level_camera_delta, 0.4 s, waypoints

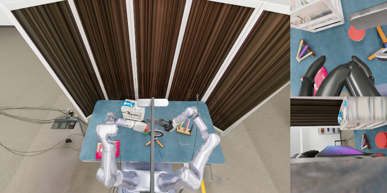R 133 973 473, -85 15 51, 11 99 -9, 77, tips -19 84 130, -32 144 144, -31 74 86, -43 74 67, -58 71 57. L -38 989 464, -12 90 42, 87 30 -39, 47, tips 23 91 125, 45 126 144, 34 77 77, 47 83 63, 62 81 51. Camera 1289, 0 79 62, 100 0 0

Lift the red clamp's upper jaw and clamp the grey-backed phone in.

R512556495504490508454t500500500i500500500 L528496496486490495497t500499501
